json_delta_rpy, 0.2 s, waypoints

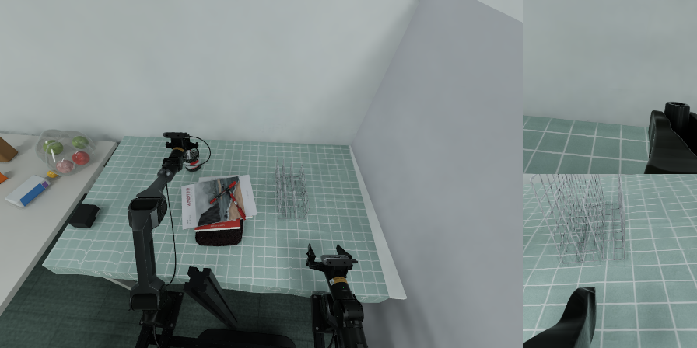R 176 -277 125, 93 8 -35, 5 -99 -10, 100. L 682 328 165, 98 4 -19, 4 -100 0, 16. Camera -113 -39 904, 62 0 -79, 3 -100 3

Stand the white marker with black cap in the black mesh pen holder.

{"left": {"position": {"x": -6.7, "y": 1.1, "z": -23.6}, "rotation": {"roll": 0.0, "pitch": -0.1, "yaw": 0.0}, "grip": 0.00}}
